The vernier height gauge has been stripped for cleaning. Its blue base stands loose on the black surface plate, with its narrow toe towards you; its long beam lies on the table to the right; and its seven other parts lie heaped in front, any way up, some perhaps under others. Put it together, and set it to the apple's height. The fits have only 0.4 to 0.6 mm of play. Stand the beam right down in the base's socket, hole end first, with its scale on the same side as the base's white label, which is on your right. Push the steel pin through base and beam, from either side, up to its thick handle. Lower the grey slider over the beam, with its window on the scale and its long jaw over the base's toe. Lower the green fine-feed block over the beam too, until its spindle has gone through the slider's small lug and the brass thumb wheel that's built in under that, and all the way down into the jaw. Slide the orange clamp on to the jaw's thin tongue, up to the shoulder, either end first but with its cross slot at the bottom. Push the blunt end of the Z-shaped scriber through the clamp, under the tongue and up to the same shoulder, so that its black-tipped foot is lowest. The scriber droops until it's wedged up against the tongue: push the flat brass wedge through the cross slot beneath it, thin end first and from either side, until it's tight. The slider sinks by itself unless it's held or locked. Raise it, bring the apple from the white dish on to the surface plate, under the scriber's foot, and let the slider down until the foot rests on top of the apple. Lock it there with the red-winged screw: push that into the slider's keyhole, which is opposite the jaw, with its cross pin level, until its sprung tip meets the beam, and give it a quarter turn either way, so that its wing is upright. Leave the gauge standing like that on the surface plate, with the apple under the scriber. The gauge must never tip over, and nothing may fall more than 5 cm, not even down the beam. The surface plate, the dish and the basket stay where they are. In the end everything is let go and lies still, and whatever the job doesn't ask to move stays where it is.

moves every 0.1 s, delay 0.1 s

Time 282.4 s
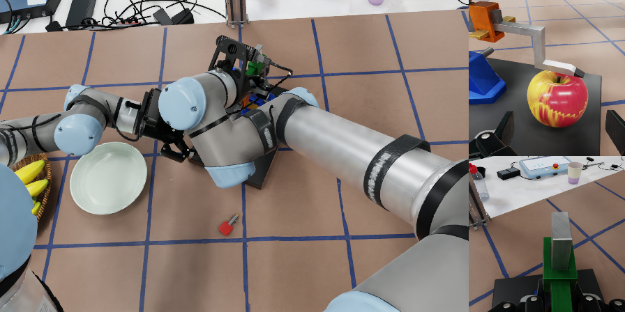C565 R503657377538563568587500451027 L476680346591540490489500401089

R500508500
R500509500
R500508500
R500508500
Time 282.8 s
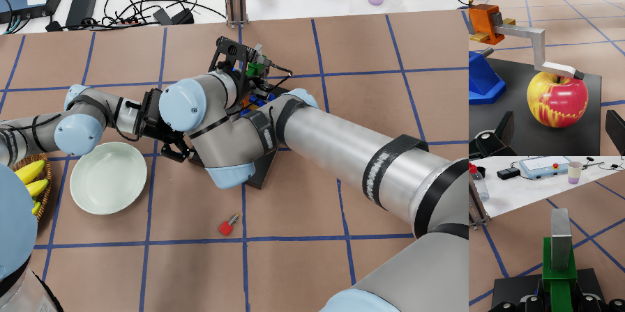C565 R503657377538563568587500451027 L476680346591540490489500401089

R500508500
R500507500
R500506500
R500505500
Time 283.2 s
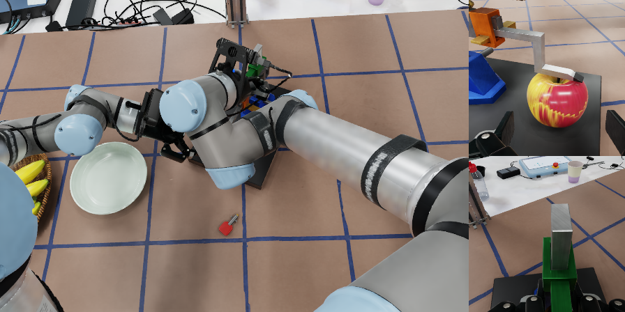C565 R503658377538563568587500451027 L476680346591540490489500401089

R500504500
R500503500
R500502500
hold
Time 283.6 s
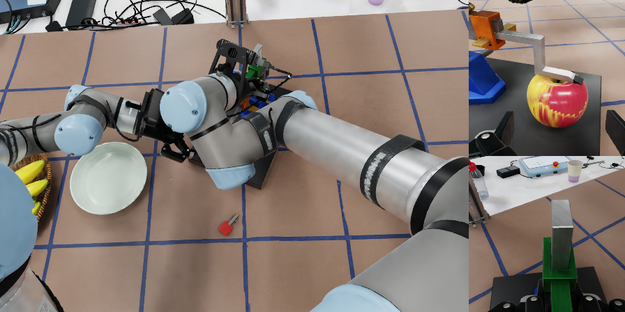C565 R503659377538563568587500451027 L476680346591540490489500401089

hold
hold
hold
R500500500500500500520
R500499500500500500520
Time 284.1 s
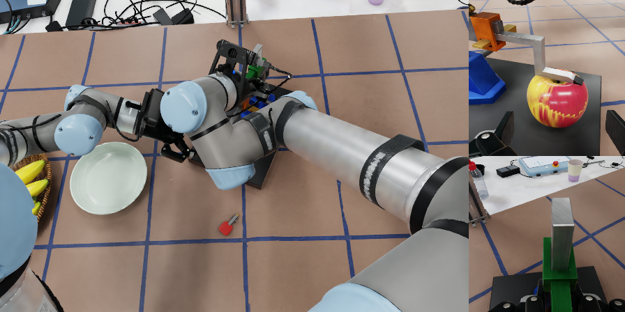C565 R503660377538563567587500451027 L476680346591540490489500401089

R500499499500500500520
R500499499500500500520
R500499499500500500515
hold
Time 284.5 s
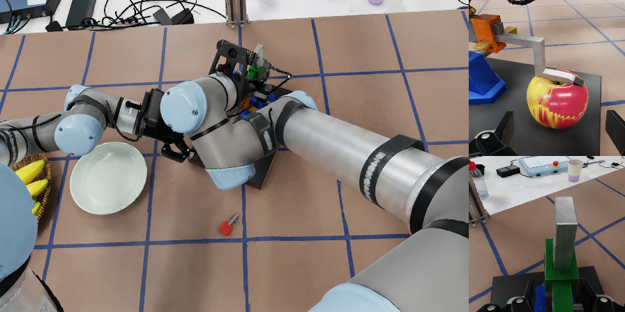C565 R503660377538563567587500451047 L476680346591540490489500401089

hold
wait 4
R494492492
R485477476
R481470468
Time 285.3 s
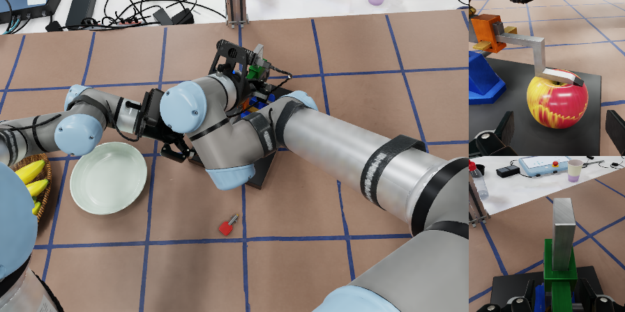C565 R503659376538563567587500451047 L476680346591540490489500401089

R483473472
R488481480
R493489488
R497495494
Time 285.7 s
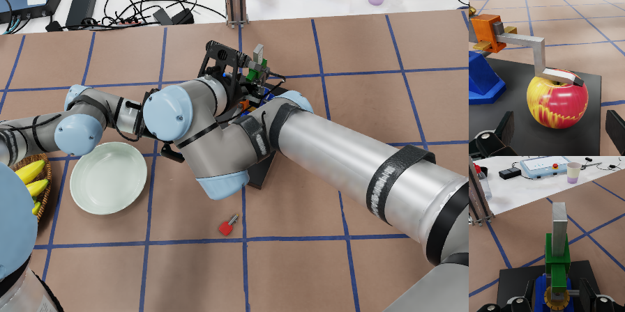C565 R499652370538563567587500451047 L476680346591540490489500401089

R499498497
hold
hold
hold
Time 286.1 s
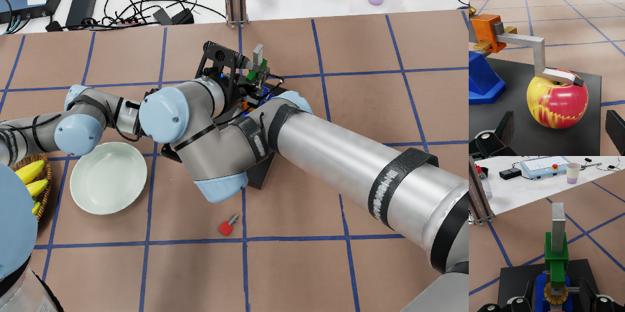C565 R498651369538563567587500451047 L476680346591540490489500401089

hold
hold
hold
hold
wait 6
